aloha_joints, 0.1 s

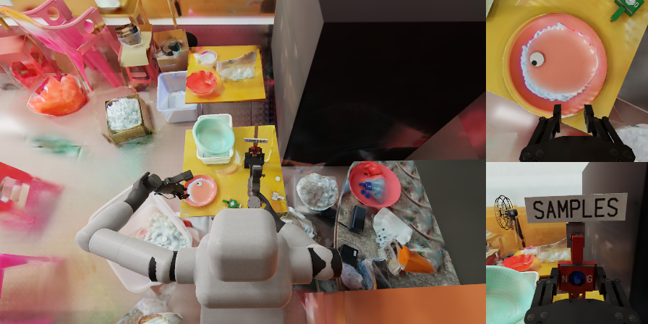R joints 13 11 -51 -82 10 -15 -51, 543 -68 311, 98 -7 16, -7 -100 -1, 48. L joints -54 67 87 -85 -38 18 -39, 406 290 126, 18 -41 -89, -91 -41 0, 30. Camera -83 4 1414, 46 -1 -89, -2 -100 0
[-0.937, 1.168, 1.519, -1.481, -0.657, 0.318, -0.680, 0.41, 0.231, 0.193, -0.883, -1.430, 0.176, -0.256, -0.887, 0.66]

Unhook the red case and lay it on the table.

[-0.937, 1.168, 1.519, -1.481, -0.657, 0.318, -0.680, 0.42, 0.221, 0.198, -0.887, -1.444, 0.169, -0.256, -0.891, 0.56]
